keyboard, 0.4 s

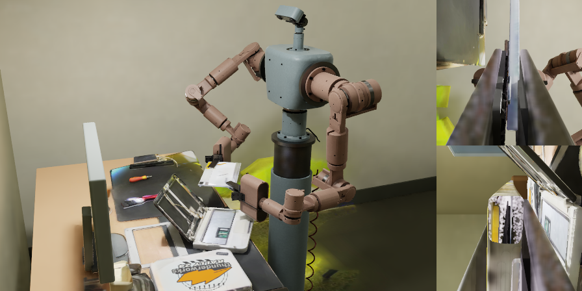R -27 754 1796, -32 0 -95, 0 100 0, 2. L 45 754 1636, -60 0 80, 0 -100 0, 3. Camera 873, 0 34 94, 100 0 0

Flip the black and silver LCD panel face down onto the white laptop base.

R> d1 r1 s18 x2 L> d2 s18 x3
